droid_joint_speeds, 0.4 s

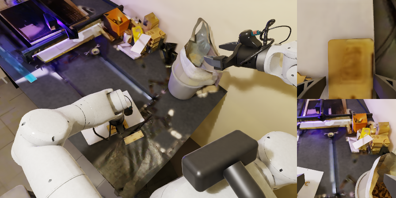R joints -5 27 30 -136 117 52 -11, 361 -309 462, 78 23 -58, 27 -96 -1, 89. L joints 7 -74 34 -78 -57 40 -26, 400 16 15, 0 -14 -99, -100 -1 0, 64. Camera 68 182 940, 38 -35 -86, -43 -89 17

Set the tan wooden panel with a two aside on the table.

[0.00, 0.00, 0.00, 0.00, 0.00, 0.00, 0.00, 0.01, 0.00, 0.00, 0.00, 0.01, 0.00, 0.00, 0.00, 0.53]
